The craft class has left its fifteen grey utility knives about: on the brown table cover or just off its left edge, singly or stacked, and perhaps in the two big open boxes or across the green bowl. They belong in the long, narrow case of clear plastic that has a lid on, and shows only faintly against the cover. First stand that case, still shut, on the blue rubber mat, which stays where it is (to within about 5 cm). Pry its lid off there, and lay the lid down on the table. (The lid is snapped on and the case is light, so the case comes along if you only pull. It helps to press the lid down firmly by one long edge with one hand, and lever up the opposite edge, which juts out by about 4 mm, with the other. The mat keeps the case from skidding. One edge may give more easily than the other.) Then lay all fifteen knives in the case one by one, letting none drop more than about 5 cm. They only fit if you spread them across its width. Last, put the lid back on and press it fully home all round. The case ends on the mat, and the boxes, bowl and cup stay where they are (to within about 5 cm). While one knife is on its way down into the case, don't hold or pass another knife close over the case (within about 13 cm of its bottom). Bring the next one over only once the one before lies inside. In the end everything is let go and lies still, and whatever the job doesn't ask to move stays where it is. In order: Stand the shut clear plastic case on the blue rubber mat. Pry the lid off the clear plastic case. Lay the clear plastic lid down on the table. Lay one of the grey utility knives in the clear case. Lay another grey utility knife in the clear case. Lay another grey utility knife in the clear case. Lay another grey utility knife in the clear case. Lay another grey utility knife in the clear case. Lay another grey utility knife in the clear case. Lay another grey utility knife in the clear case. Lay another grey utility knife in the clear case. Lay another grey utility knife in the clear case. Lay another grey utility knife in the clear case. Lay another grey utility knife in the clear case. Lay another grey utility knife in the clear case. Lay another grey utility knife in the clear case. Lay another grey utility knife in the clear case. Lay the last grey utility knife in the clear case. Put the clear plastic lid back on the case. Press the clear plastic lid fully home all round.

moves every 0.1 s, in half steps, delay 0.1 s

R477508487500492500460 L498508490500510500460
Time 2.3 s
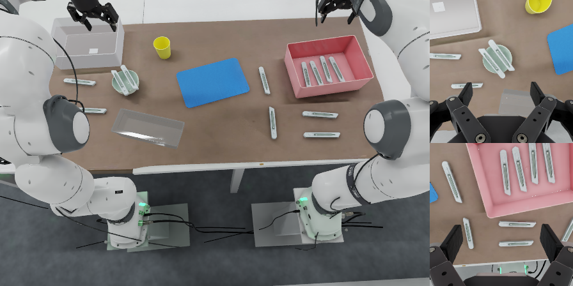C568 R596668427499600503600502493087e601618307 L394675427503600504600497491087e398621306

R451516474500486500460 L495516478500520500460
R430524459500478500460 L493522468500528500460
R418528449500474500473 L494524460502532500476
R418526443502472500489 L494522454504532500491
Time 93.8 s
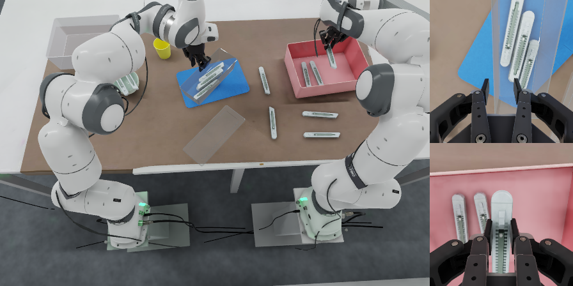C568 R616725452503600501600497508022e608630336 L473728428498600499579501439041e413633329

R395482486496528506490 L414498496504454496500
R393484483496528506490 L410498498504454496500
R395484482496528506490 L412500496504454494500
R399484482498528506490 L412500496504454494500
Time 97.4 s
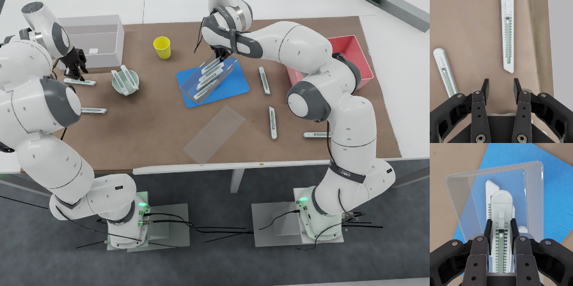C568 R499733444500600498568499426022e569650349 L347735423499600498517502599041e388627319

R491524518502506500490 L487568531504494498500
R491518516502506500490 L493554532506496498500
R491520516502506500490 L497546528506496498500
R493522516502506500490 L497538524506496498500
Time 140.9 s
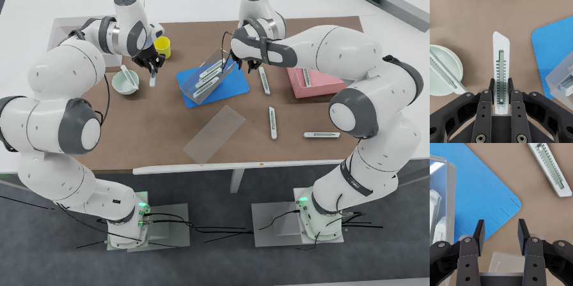C568 R527726425500600499589499454041e587627327 L429725422501600501600499495022e404623309

R598484512502480500500 L566498507496530504490
R598482512502480500500 L566498507498530504490
R598482512502480500500 L566498507498530504490
R596482512502480500500 L564498507498530504490
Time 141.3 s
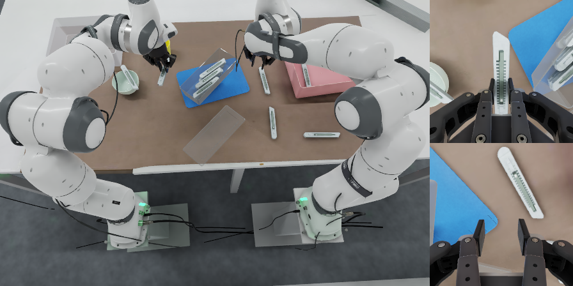C568 R541726429501600499593499463041e590625326 L441724423502600501598498480022e406624312

R596482512502480502500 L562498509498530504490
R596484512502480502500 L562498509498530506490
R596484512502480502500 L562498511498530506490
R596484512502480500500 L562498511498530506490
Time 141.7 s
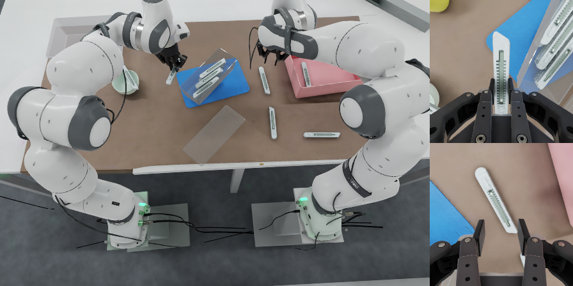C568 R554725432500600499596499472041e593624325 L452724423503600501594498465022e409625315

R594484512502478500500 L560498513498530506490
R592484512502478500500 L557500514500530508490
R592484512502480500500 L557500514500530508490
R593486514502480500500 L557498516500530508490
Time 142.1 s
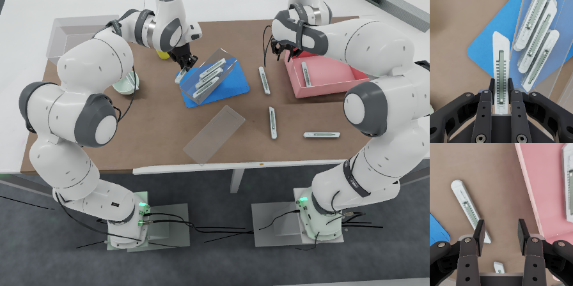C568 R568724436500600499598499481041e596624325 L463724424504600500587496451022e412627319

R593486514500480500500 L555498516500530510490
R591492516500478502500 L555498518502530510490
R589496518500478502500 L555498518502532510490
R585510520500478502500 L555504518502534508490
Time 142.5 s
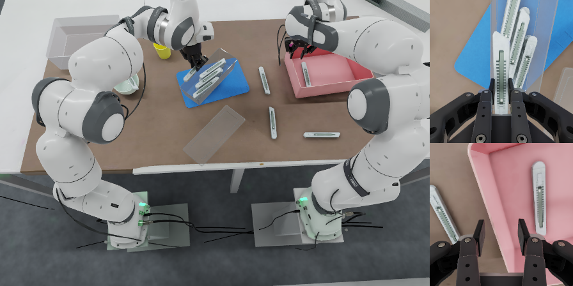C568 R582724439501600499600499491041e599624326 L474724425504600499579497439022e415630323

R581524523502480500500 L553506518502538508490
R569546523500480500500 L543516520502528508490
R559562522500480500500 L535524519502520508490
R543572516500484500500 L519536517502510508490
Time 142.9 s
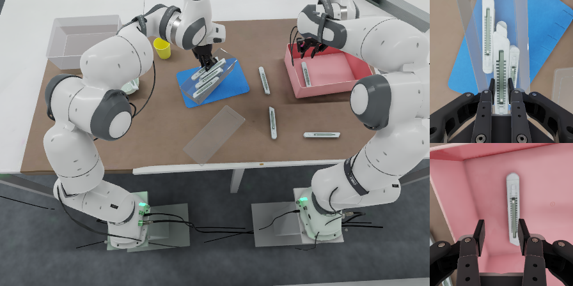C568 R594728441500600500600500500041e601625328 L484726425504600499568497427022e418633327

R530574511500490500500 L505544516502506508490
R518572507500494500500 L495542516504502508490
R510562502 L491534518506502506490
R508546502 L491522518506502506490
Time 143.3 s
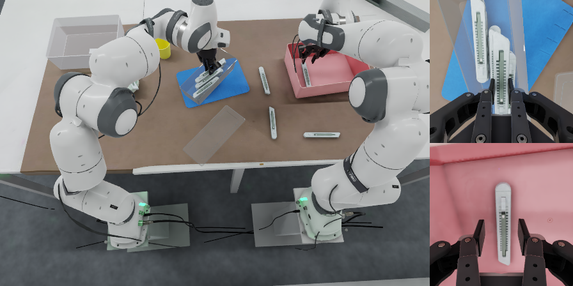C568 R598740443500600500600501504041e602628333 L487732425503600497566496425022e421636330

R508534500 L489520516506502506490
R508528500 L489522514506502506490
R510518500 L489518514506500506490
R510518500 L490520512506500504490
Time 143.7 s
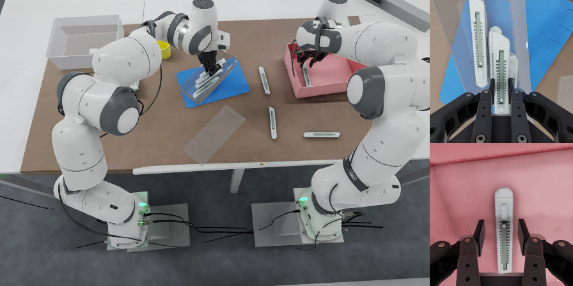C568 R598746443499600500600501504041e602629335 L487735426502600497566496425022e421638331

R510516502 L490520512506500504490
R510516502 L488520511508500506490
R510518502 L488522509506500506490
R510518502 L488522509506500506490
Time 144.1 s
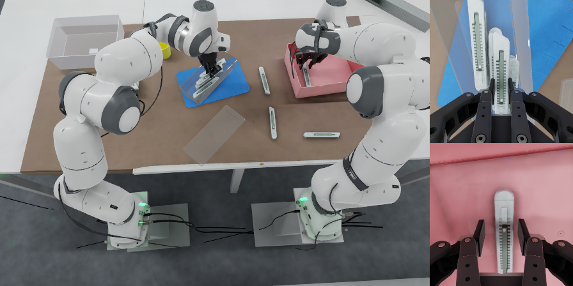C568 R598748443499600500600501504041e603630336 L487738426503600497566496425022e422638332

R510518500 L488522509506500506490
R510514500 L488518509508500506490
R510510500 L488512509508500506490
R510504502 L486506507508500506490
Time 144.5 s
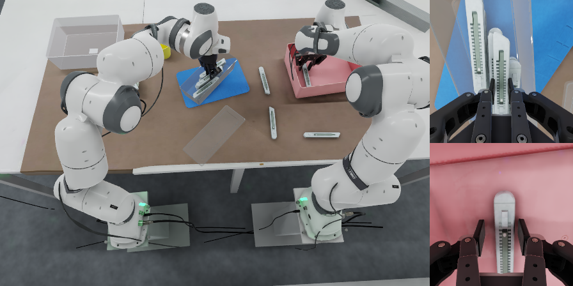C568 R598751443499600500600501504041e603630337 L487741427502600497566496425022e422639333

R510500502 L486502507506500506490
R510500502 L486500507506500504490
R510500502 L486500507506500504490
R508500502 L488500505506498504490
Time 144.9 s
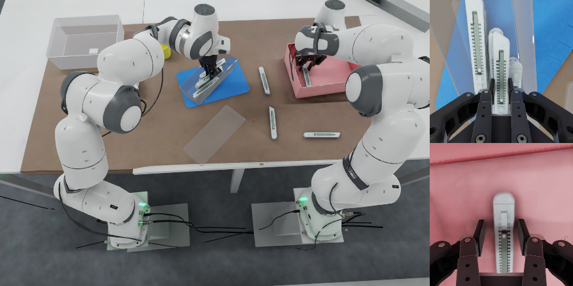C568 R598751443499600500600501504041e603631338 L487742427502600498565497424022e422639333

R504500502 L490500502
R500500500 L494498500
R498500500 L496496498
L498494498
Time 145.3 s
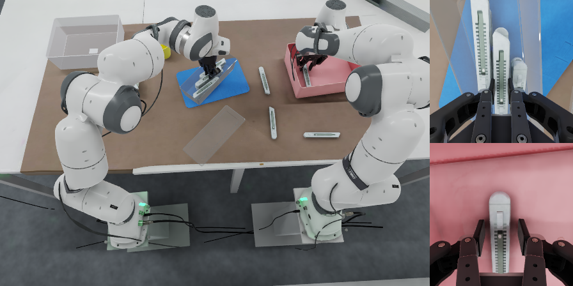C568 R599751443499600500600501505041e603631338 L486742428500600500566500425022e422639333

L498494498
L498496496
R504500500 L498498496
hold
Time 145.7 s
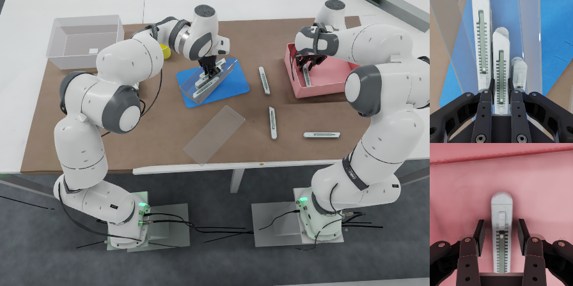C568 R599751443500600500600500506041e602631338 L486742428500600500566500425022e421639333

hold
hold
hold
hold
R500498500500500500460 L500500502500500500519
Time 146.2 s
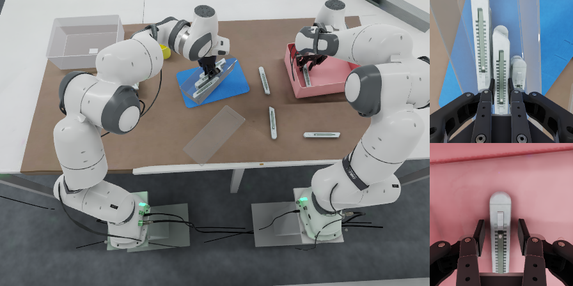C568 R599751443500600500600500506041e602631338 L486742427500600500566500425022e421639333

R500498500500500500460 L500500502500500500519
R500498500500500500460 L500500502500500500519
R500498500500500500474 L500500502500500500511
R500500500500500500478
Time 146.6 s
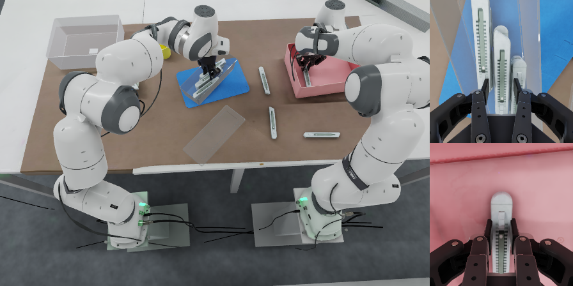C568 R599751443500600500600500506022e602631337 L486742427500600500566500425041e421639333

R500500500500500500478
R500498500500500500478
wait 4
R500452500 L500462502
R500404500 L500424500
R500376498 L488416497498498500500
R498364492 L476422491496496500500
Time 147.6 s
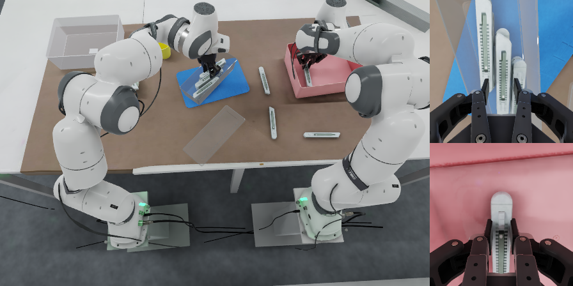C568 R599746444500600501600500506022e602630336 L486737429500600501566501425041e421638332

R497372488 L469442487496494500500
R497410486 L475466485494494500500
R470432489496506502490 L467482479494484500500
R444446492496510502490 L457490474492472498500
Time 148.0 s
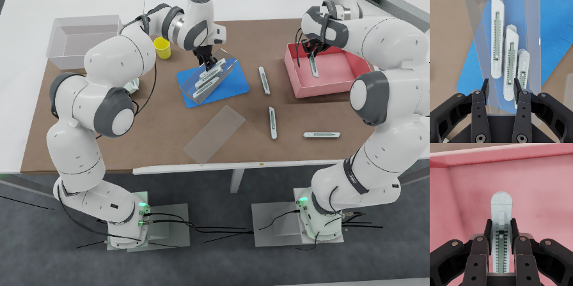C568 R599729444501600502600499506022e602626330 L482728430499600503568503427041e419635329

R444462494496512502490 L463494472492474498500
R426472493496518502490 L451492472494472498500
R418480493496524502490 L443490470494470496500
R408484492496528502490 L435490467494464496500
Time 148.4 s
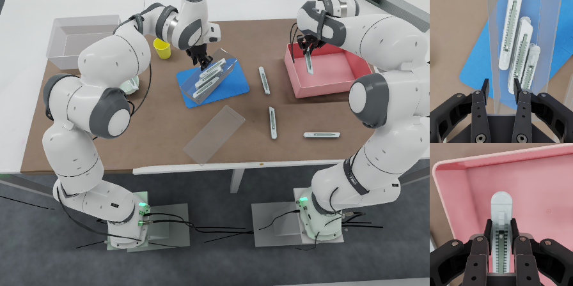C568 R592724444501600502600499501022e600625329 L475727429498600503577503436041e416633327

R400488494496528502490 L429490467494462494500
R400490496496528502490 L429492469496462494500
R400494498496528502490 L431492469496462492500
R402496500494530502490 L433494469496462492500
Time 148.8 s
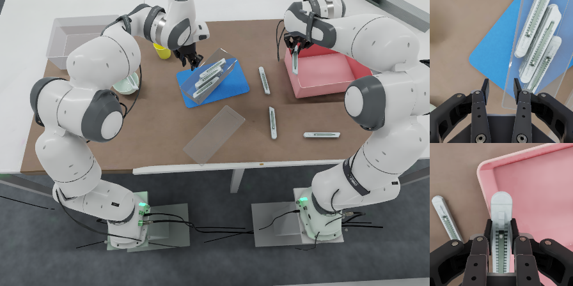C568 R578723444501600502599500489022e597626329 L463726427497600501587503451041e413629322

R402500504494530502490 L435494471496462492500
R402500506494530502490 L435494471498462492500
R400502508496528500490 L437494473498462492500
R400502508496528500490 L437494471498462492500
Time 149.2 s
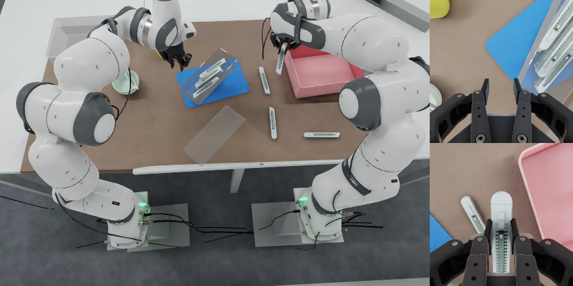C568 R564722443500600502597500476022e594627330 L452725426497600501595503468041e410627318

R400500506496528500490 L437494471498462492500
R402500506494528500490 L437494473498462492500
R404500508494530500490 L439492473498462492500
R404502508494530500490 L439492475498462492500
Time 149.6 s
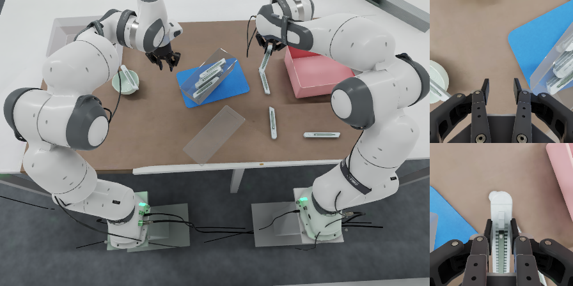C568 R549723443499600502593501463022e590629333 L440724424496600500599504487041e407624314

R402504510496528498490 L441492476500462492500
R402504508496528498490 L441494476500462492500
R400504508496528498490 L441494476500462490500
R400504508496528498490 L441494476500462490500
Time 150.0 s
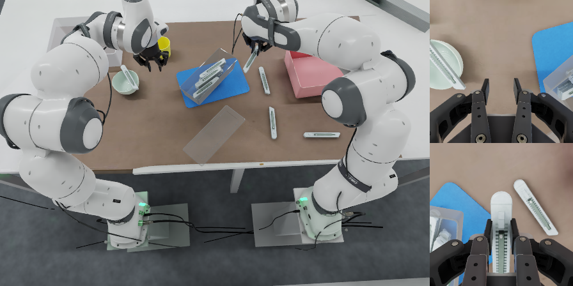C568 R535723444500600501587501452022e586632337 L428723422496600500600504505041e404623310

R400504508496528498490 L441492476500462490500
R400504508496528500490 L441492476500462492500
R400504508496528500490 L443492478500462492500
R400504510496530500490 L445494478500460492500
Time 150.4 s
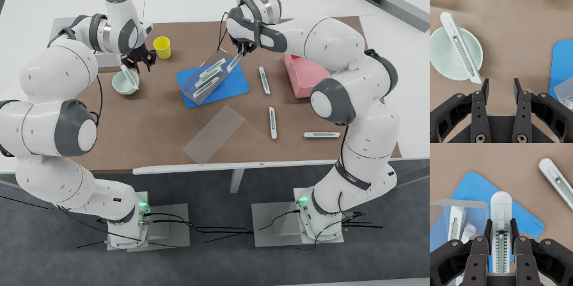C568 R521723444499600501581501441022e580637340 L417722420496600500597504524041e402622306

R400504510496530498490 L445496480500460490500
R403512510496530498490 L449500480500458490500
R405518510496530498490 L453504482500458490500
R426530509496524498490 L465522483500470492500
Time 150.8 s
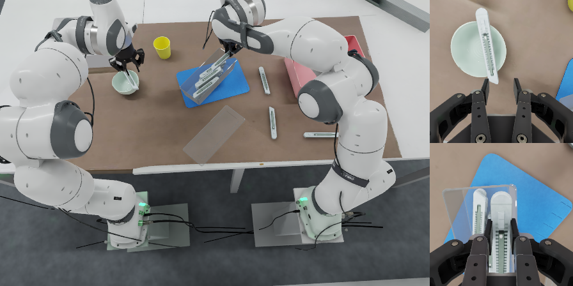C568 R507724444499600501572501430022e574642344 L406722419496600500590503543041e400621304

R444538510496516498490 L475536485500482492500
R466544511498508498490 L491554488500492492500
R482542509498506496490 L502560490500494492500
R490530508 L512552495500496492500
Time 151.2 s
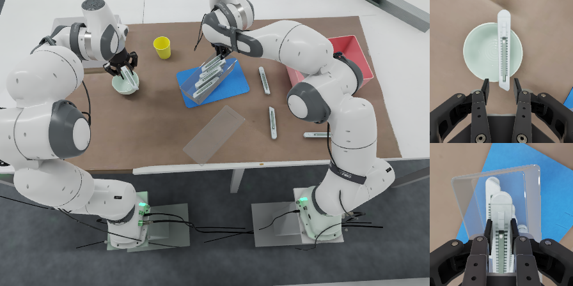C568 R499730445499600500567500426022e569649348 L399727417497600500586503551041e399621304

R490526510 L514546501500498492500
R488524511 L514540503498498492500
R486518509 L514530505498498492500
R486520511 L514528505498498492500
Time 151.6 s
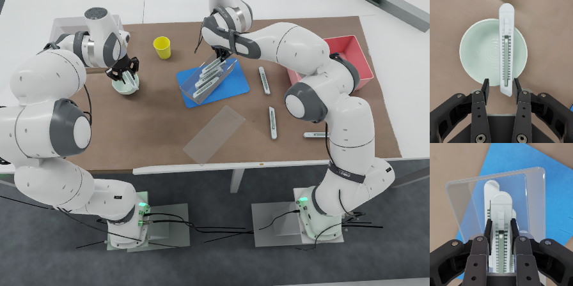C568 R499734445500600499567499426022e568651349 L399733416497600500586503552041e399621305

R486520511 L514526507500498492500
R486520511 L514526505500498492500
R486520511 L514528505500498492500
R486520511 L514528503498498492500
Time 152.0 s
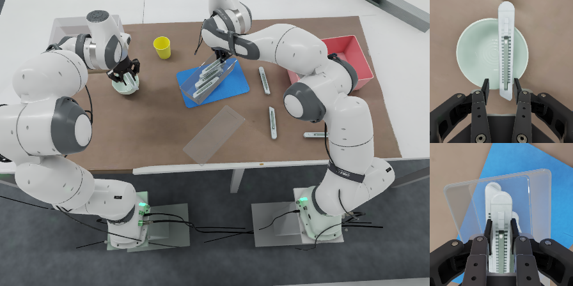C568 R499737446500600499567499426022e568652350 L399735416497600500586503551041e399622306

R486522511 L514528505498498492500
R486518511 L514524505498498492500
R486512509 L514518505498498492500
R486506507 L514512505498498492500
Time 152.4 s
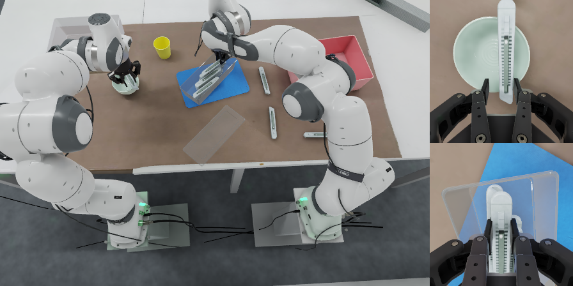C568 R499740447500600499567499426022e567653351 L399738416497600500586503551041e399622307

R488502507 L514510505500498492500
R488502505 L514508505500498492500
R490502506 L514508505500498492500
R492502502 L510508502498498494500
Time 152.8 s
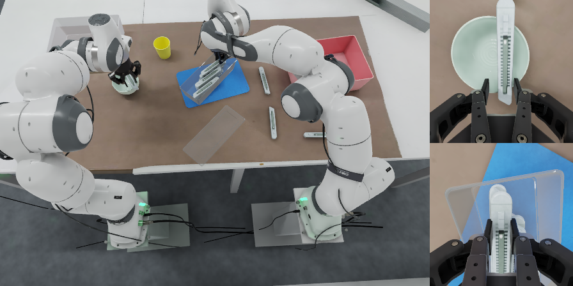C568 R498740447500600500566499425022e567654351 L400738416498600500585502552041e399622308

R498502502 L506506502
L504504504
L502500504
R504498498 L502498504
